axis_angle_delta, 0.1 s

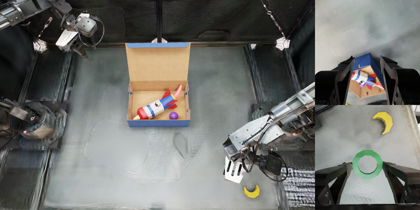R -162 -258 81, -10 -24 -97, -92 40 -1, 55. L 226 254 202, -14 -31 -94, 90 -43 0, 42. Camera -295 -15 828, 43 2 -90, 1 -100 -2

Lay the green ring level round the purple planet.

right position: 2.5 3.2 1.0; rotation: 0.06 0.06 -1.00 7.7; gripper: 4.2
left position: 0.0 0.0 0.0; gripper: 4.1
